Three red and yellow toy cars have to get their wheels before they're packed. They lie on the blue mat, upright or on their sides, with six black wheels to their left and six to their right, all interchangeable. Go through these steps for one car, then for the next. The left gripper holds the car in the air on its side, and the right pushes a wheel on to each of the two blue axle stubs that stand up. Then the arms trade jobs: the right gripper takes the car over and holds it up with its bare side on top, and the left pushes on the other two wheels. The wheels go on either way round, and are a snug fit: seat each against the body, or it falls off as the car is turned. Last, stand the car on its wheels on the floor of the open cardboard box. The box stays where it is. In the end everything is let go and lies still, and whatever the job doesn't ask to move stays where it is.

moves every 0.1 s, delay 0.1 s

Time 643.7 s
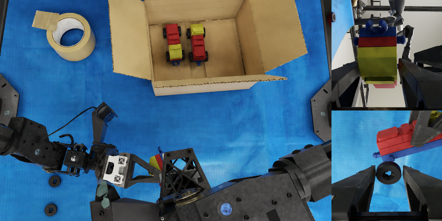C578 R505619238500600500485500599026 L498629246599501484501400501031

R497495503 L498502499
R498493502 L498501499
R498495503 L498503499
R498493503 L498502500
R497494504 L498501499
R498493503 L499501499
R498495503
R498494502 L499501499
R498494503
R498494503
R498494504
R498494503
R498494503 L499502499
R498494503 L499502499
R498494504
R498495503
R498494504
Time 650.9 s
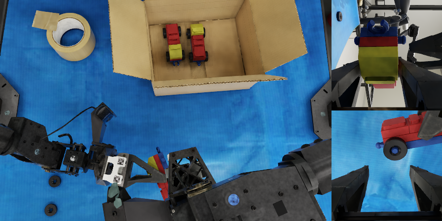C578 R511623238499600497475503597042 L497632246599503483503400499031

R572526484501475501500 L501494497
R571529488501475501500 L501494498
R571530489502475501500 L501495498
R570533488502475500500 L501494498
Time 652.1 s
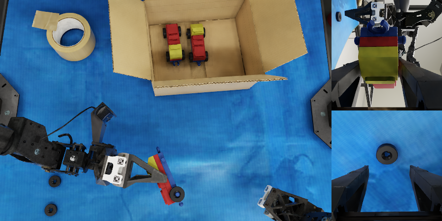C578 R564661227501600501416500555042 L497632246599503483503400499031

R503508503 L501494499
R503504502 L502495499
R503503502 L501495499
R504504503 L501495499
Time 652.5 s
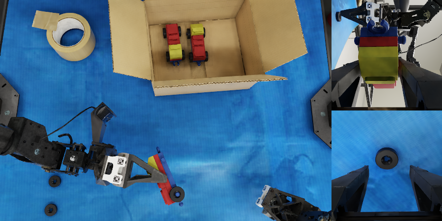C578 R564663227500600501416500555042 L497631246599503483503400499031

R502502502 L501495499
R502502501 L501495499
R503503502 L501494499
R503502502 L501495498
R502503502 L502494499
R503503502 L501496498
R502503503 L501495499
R502502502 L501495498
R502502502 L501494498
R502502502 L501495499
R502502502 L501495498
R502502502 L502496499
R502503502 L501495498
R502502502 L501495499
R502502503 L501495498
R502502502 L501495498
R502502502 L502494500
R502502502 L501496499
R501502502 L501496499
R502502502 L501495498
R501504501 L502495499
R501507499500499499500 L501495498
R501509498 L501495499
R500508498 L501495499
R500507499 L501495499
R502507500 L501494498
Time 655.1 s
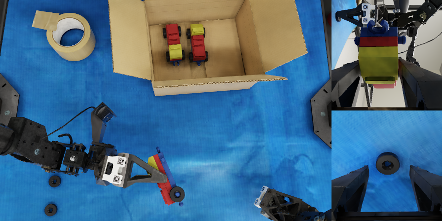C578 R564665227501600502416500554042 L497631246599503483503400499031

R504508502501500499500 L501495498
R504508503 L501495498
R503507503 L501495498
R503507502 L502495498
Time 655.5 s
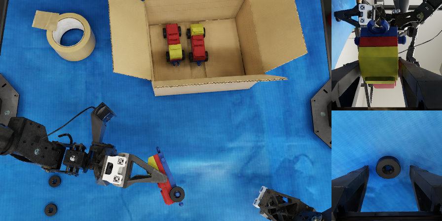C578 R564667227501600502416500554042 L497631246599503483503400499031

R503507502 L501495499
R503508502 L501495498
R503508503 L501496498
R500500500500500500500 L501495499
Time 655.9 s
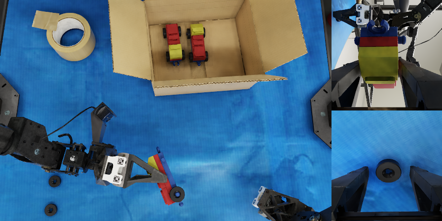C578 R564669227501600502416500554042 L497631246599503483503400499031

L501495498
R500499500 L501495498
L501495498
R500499500500500500474 L501496498
R500499499500500500474 L502494498
R500500500500500500485 L501496499
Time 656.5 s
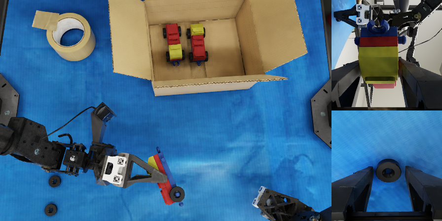C578 R564669227501600502416500554029 L497631246599503483503400499031

R501500500500500500491 L501496499
R500499499499500500491 L501496499
R500499499500500500491 L501496499
L501495499
L501494498
R499492500 L501496499
R499485500 L501496499
R494467501 L501496498
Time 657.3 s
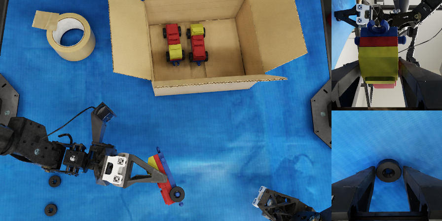C578 R564668227502600503416500554027 L497631246599503483503400499031

R490453503 L501495498
R477442509498500502490 L501496498
R466438516498501502490 L501495498
R453443522498502503490 L501495498
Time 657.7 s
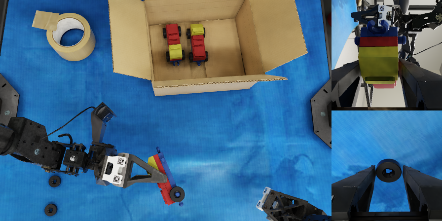C578 R560653228502600502415501553027 L497631246599503483503400499031

R446450525498502503490 L501495498
R441456527498502503490 L501495499
R439461529 L501495499
R439464530 L502495499
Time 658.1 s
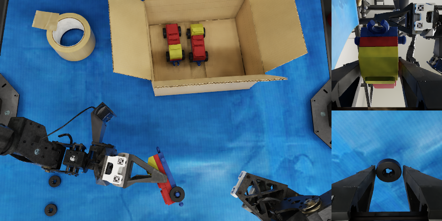C578 R542636236499600500415499553026 L497631246599503483503400499031

R439464530499501501490 L501495498
R440463529498501502490 L501496499
R440463529498501502490 L501495499
R444470526 L501495499
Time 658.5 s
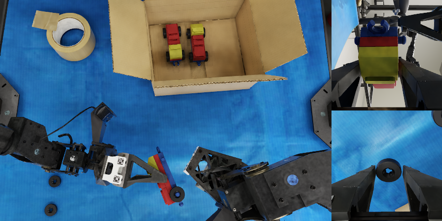C578 R520624246498600499415499553026 L497631246599503483503400499031

R446476525499501502490 L501494498
R455489519 L501495499
R462499513 L501495499
R475503508 L502495498
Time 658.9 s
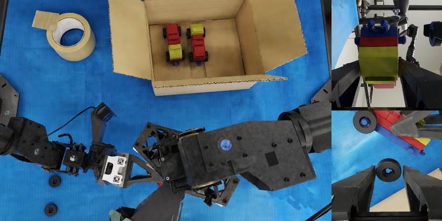C578 R503619253497600499416498554026 L497631246599503483503400499031

R483503506 L501497498
R491499503 L501497499
R496495503 L500497498
R497494503 L501497499
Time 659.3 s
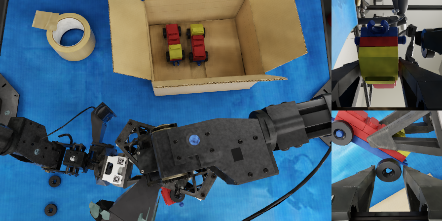C578 R497622254498600499416499554026 L497631246599503483503400499031

R498494503 L501498500
R498495503 L500498499
R499494503 L500498499
R498494502 L501497499
R499494503 L501497499
R498494503 L500498499
R499495503 L501497499
R499494503 L501496498
R499494502 L501497499
R498494503 L501497499
R499495504 L501498499
R498494503 L500497498
R498493503 L501497499
R499495503 L500497499
R499494502 L500498499
R499493502 L500498499
R499494503 L500497498
R498495503 L501497499
R499494502 L501496500
R499494503
R499494503 L500497499
R499493503 L501498499
R500497505 L500498498
R501498506499501502490 L500498499
R500498508 L500498499
R501497507 L500498499
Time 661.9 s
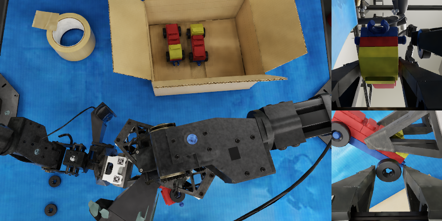C578 R497623254497600499416499554026 L497631246599503483503400499031

R500496505498500503490 L501497499
R501497503499500503490 L500497498
R501495503499500503490 L501498499
R501496503 L500498499
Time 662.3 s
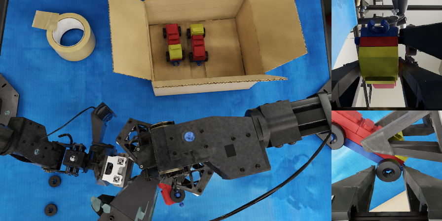C578 R497626255498600498416499554026 L497631246599503483502400500031

R501495503 L501498499
R501496503 L501497499
R501496504 L500498498
R501497503 L500498499
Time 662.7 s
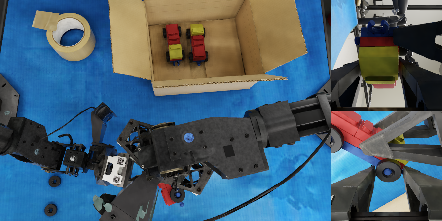C578 R497628255497600498416498554026 L497631246599503483503400499031

R500500500500500500490 L500497498
R500500500 L501497499
L500497499
L500497498
L500497499
R500500501 L500498499
R500501502500500501490 L501496500
R500503502 L501497499
R500506501 L500496499
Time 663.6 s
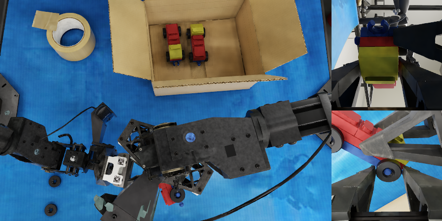C578 R497628255496600498416498554026 L497631246599504483503400499031

R500508501 L501495499
R500510501 L501495499
R501512502 L501494500
R500500500 L501494501
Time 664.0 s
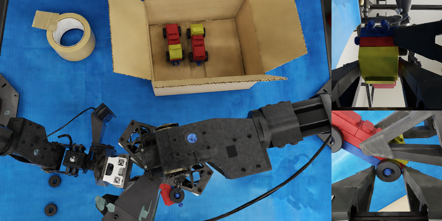C578 R497629255495600498416497554026 L497632245598505483505400499031

R500500500500500500490 L502493500
L502492499500501497490
L502493499
R500502500 L502492499
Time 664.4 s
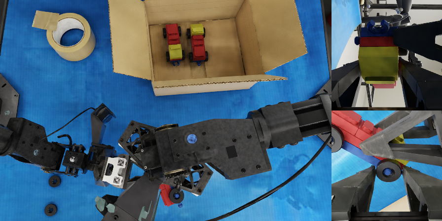C578 R497629254495600498416497554026 L497632245598505483505400499031

L502493500
R500502502 L502494500
R500501502500500500524 L502493500
R500502502500500500524 L502494502
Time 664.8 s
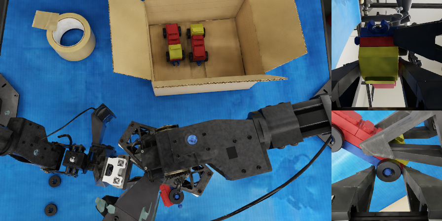C578 R497629254494600498416497553030 L497632245598505482504400499031

R500503501500501500516 L502493501
L502497502
L502496502
R500497502 L502496502
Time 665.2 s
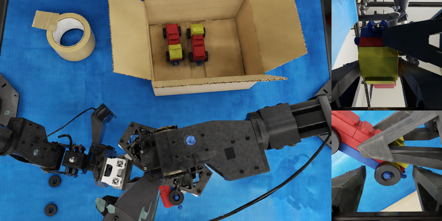C578 R496630254495600498416497553049 L497631245598503482503400499031

R501499502 L502497503
R500491501 L501498502
R501484501 L502497502
R500465500500497501500 L502497502
R500448500500494502500 L501497502
R502454492502480502500 L502499503498499504490
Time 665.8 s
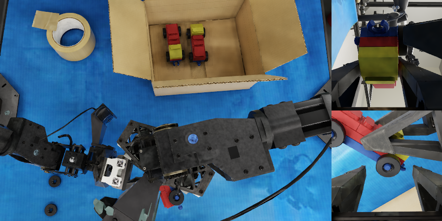C578 R497624254496600498415497552049 L497631245598503482503400499031

R503467483504469502500 L502499502495499508490
R504483473504462501500 L502497502489499517490
R505489469504460500500 L503497501485499525490
R504494470505461500500 L503497500481498532490
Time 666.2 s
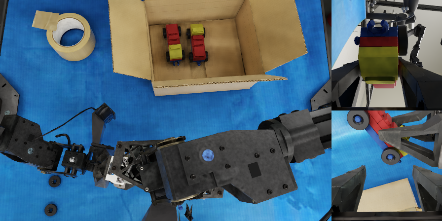C578 R498614249495600500401495516049 L497631244597515481517402507031

R504495471505461500500 L504498501478497536490
R503497475504464499500 L503497501477496538490
R503500478503468499500 L503496502478495539490
R503505488503475500500 L501496502479495540490
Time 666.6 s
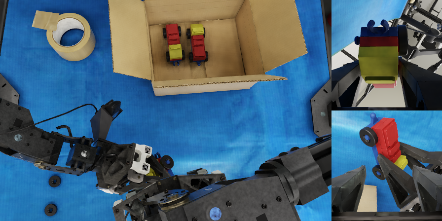C578 R499614239496600503405497468049 L498630243583550475555423532031

R502512496502479500500 L500494501480495540490
R501512502501487500500 L501493500482496538490
R502507506501493501500 L500499501484497538490
R502498505500497501500 L500500500487498533490
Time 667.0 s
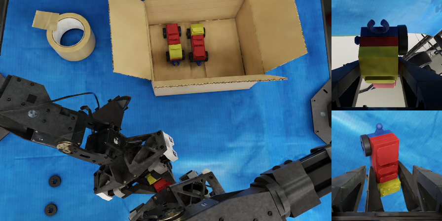C578 R499621237497600505416501446049 L498628243555575463580465548031

R502492504 L500501500490498528490
R501490503 L500501500493499519490
R502490503 L500501500495499514490
R501490503 L500500500497499508490
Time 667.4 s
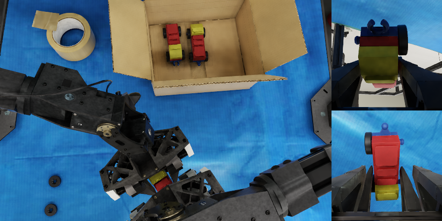C578 R499622237497600506417501445049 L498628242531584455586495550031

R501490503 L501501501498498505490
R501490503 L501502501498498503490
R501490504 L501501502498498503490
R501490503 L501501502499498502490
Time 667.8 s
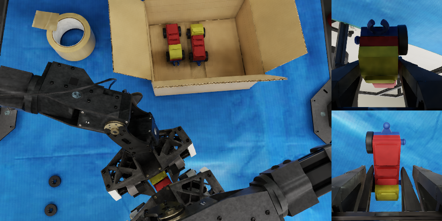C578 R499622237497600506417501445049 L498627242528584454587499550031

R501490503 L501502503499498502490
R501489502 L502500502
R501490503 L501501501
R501490502 L501502502499498502490
R501490503 L501501502
R501490502 L501501502499498502490
R501489502 L501501501
R501491503 L501501502499498502490
R501490503 L501501502499498502490
R501490503
R501489503 L501501502499498502490
R500491503 L501502501499498502490
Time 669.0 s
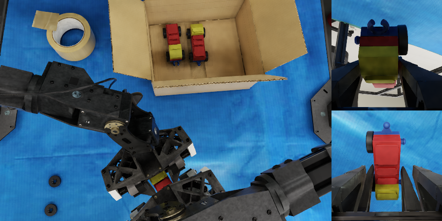C578 R499622237497600506417501445049 L498627242528584454586499550031

R501493502 L500502502499498503490
R501493502 L501501502499498502490
R501493502 L500502502499499502490
R501493502 L501501502
R500493503
R501494501 L502500502499498502490
R501494502 L501502502499498503490
R501493502 L501502501
R501493501 L501501501
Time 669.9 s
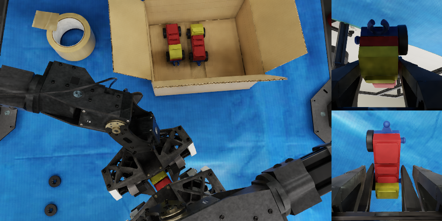C578 R499621238497600506417500445049 L498628242527584454586500551031

R501493502
R500494501
R501496503
R502498503
R502504505501501502500 L500501502
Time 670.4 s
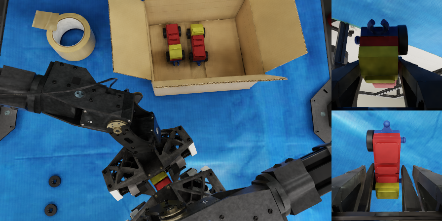C578 R500622238497600506417501445049 L498628242527585454586501551031

R501510506
R500512505502501501500
R500511503
R500511503502501500500
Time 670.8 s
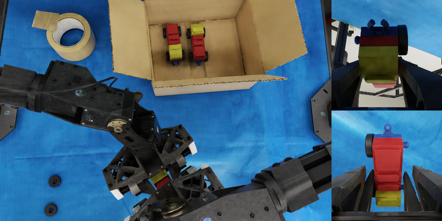C578 R500627239496600508417501445049 L498628243527585454586501552031

R501512501502501500500
R501508501
R501505500
R501503500
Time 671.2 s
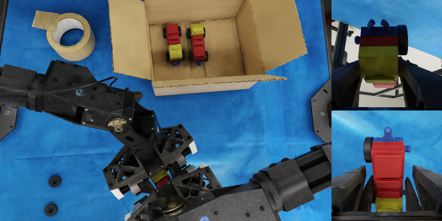C578 R500629240496600509416502445049 L498628243527585454586501552031

hold
hold
hold
R501503499
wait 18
R499500500500500500471
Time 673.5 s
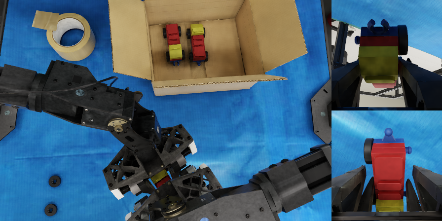C578 R500630240496599510416502446049 L498628243527585454585501552031

R500499500500499500471
R500498500500500500483
R500498500500500500490
R500499500500499500490
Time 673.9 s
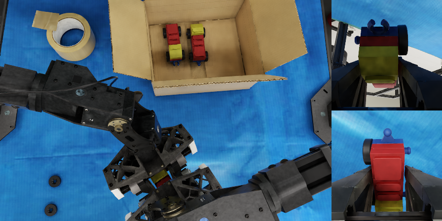C578 R500630240496599510416502446031 L498628243527585454585501552031

R500499500500500500490
hold
hold
R500498500
hold
hold
R500498500
hold
R500498500
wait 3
L500500500500500500514
L500500500500500500513
L500500501500500499510
hold
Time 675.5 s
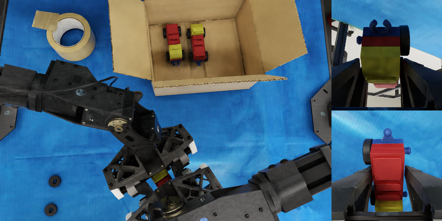C578 R500630240497599510416503446031 L498628243527585454585501552042

hold
R499499499
R498499501
hold
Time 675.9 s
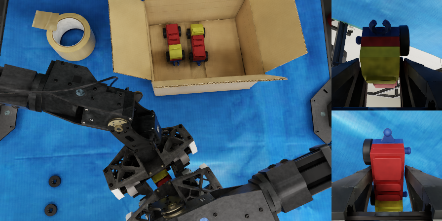C578 R500630240497599510416503446031 L499628243527584454585501552043

L499493502
L497487505
L493472510
L492460517
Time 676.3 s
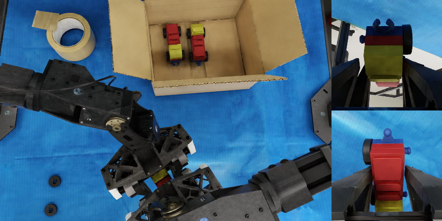C578 R500630240497599510416503446031 L497626243526584453586502551043

L473459517500500499500
L453469514
R501501499498499504490 L435487508507508499500
R500500499495499508490 L426501504513516497500
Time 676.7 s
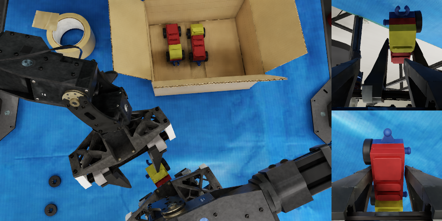C578 R500630240496599510416502446031 L486615248527585454587500550043

R500500500489500518490 L425520497519526497500
R501497501483501527490 L427533493523532498500
R501499502479503534490 L431545491524535499500
R501502504477505537490 L436551491523536500500
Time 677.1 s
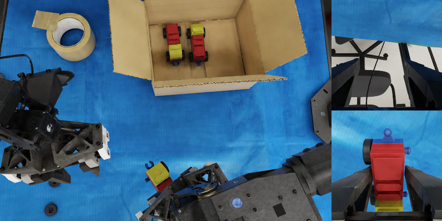C578 R500631238473596495420475446031 L459621247518592466597488519043

R501503503476507539490 L441555492522536501500
R501506503476507539490 L444559492522537503500
R502506503476507539490 L457563495520535504500
R502505505477508539490 L467566498518534506500
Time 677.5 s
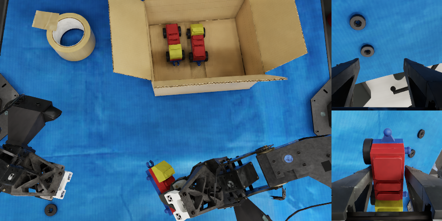C578 R499632238432568474441427465031 L438639243507599485595489472043

R503505505479508537490 L482560503514525506500
R504506504481508535490 L490552504510518505500
R506510502486506528490 L496539504507510504500
R506508501489504524490 L496529504505506503500
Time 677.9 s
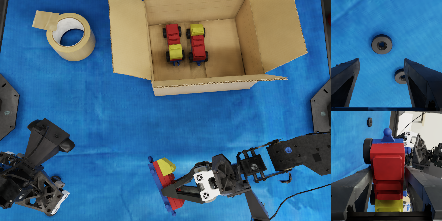C578 R499632240407523470479403490031 L432657242500600498584498445043

R506509502492503516490 L497518503503503502500
R505508502495502510490 L497511503503502502500
R504509502497501504490 L498507503502501501500
R504509501 L497506503502501502500
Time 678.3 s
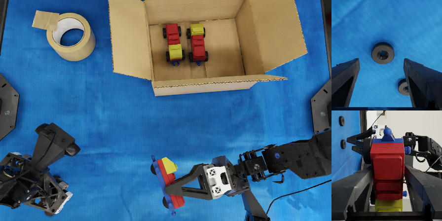C578 R499632240404501473499400498031 L432662242499600499582500443043

R504508500 L497506504502501501500
R504508500 L497506504502501502500
R504508501 L498505503502501501500
R504509501 L498505503
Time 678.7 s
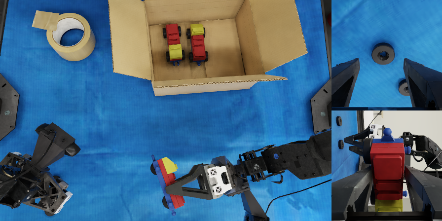C578 R499632240404499473501400499031 L432662242500600499582500443043

R505509500 L498505502
R504508500 L497505503503501502500
R504508500 L497505503503501502500
R504508500 L497505502
R504506500 L499504502
R503505500 L498505502
R503506500 L499504502
R503506501 L498505502
R503506500 L499505502
R503505500 L498505503
R503506501 L499504502
R503505501 L499504503
R503505500 L499504502
R503505500 L499504502
R503504500 L499504502
R503505500 L499505503
R502505501 L498505502
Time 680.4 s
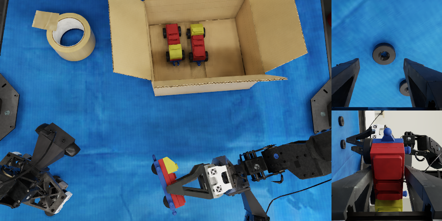C578 R500633240404500473500400499031 L432662243499600499582500442043

R503504500 L499503502
R503505500 L500503501
R502505500 L500503501
R502504500 L499506501
R503505499 L499509501
R502505501 L497511501
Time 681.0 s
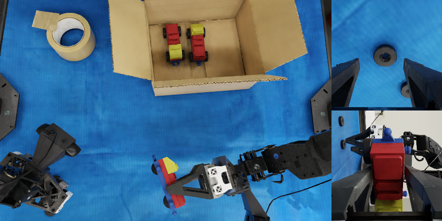C578 R500633240404500473500400499031 L432663243499600500582501442043

R502504500 L497510501
R502505500 L498510502
R503504500 L498511503
R502505501 L498510503
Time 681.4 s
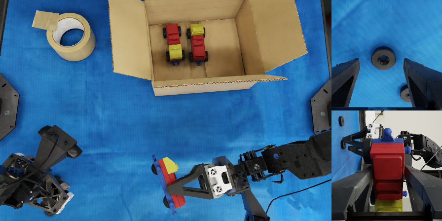C578 R500633240404500473500400499031 L432665242499600500581501442043

R502505500 L498509502
R502504501 L497509502
R502505501 L497509503
R503505500 L498508503
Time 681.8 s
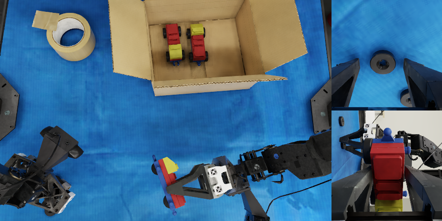C578 R500633240404500473500400499031 L432667242499600500581501442043

R502505500 L497508503
R503505500 L497509503
R503505501 L500500500500500500500
R503505500 L500500500
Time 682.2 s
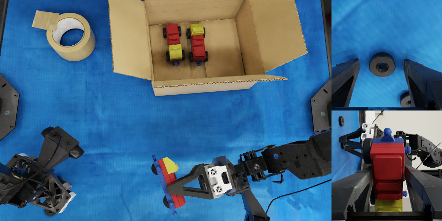C578 R500633240404500473500400499031 L432668242500600499581500442043

R503504501
R502504500
R502504501 L501500500500500500474
R502504500 L501500500500500500474
R502504501 L501500500500500500485
